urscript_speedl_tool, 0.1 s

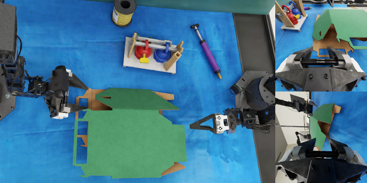R 358 797 159, -90 43 -3, 42 89 19, 50. L 8 862 245, 88 47 1, 2 -1 -100, 55. Camera 892, 20 93 30, 98 -21 0

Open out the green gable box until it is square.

speedl(in_tool([-0.187, 0.056, 0.002, 0.77, 0.11, 0.70]), a=5) # right
rq_move(2) # right
speedl(in_tool([0.000, 0.000, 0.000, -0.03, 0.00, 0.02]), a=5) # left
rq_move(3) # left
